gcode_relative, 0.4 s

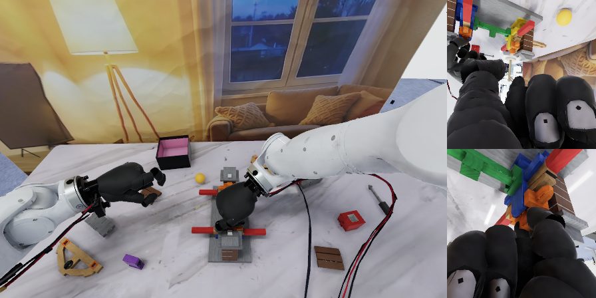R 394 -16 108, -27 1 -96, -4 -100 0, 9, tips -49 -119 188, -39 -136 193, -50 -116 104, -25 -109 113, -14 -106 107. L 452 168 198, -3 -76 -65, 86 -36 38, 21, tips -19 123 206, -7 139 204, -23 116 122, -2 109 119, 11 106 112. Camera 164 -9 619, 72 1 -69, 0 -100 -2

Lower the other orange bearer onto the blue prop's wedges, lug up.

T1 G91 G1 X2.0 Y0.6 Z1.6 A0.1 B0.0 C-0.2 S14.7
T1 M100 (thumb) -1.2 1.3 0.4
T1 M100 (index) -1.0 -2.1 1.5
T2 G91 G1 X0.0 Y0.0 Z0.0 A0.0 B0.0 C0.0 S22.4
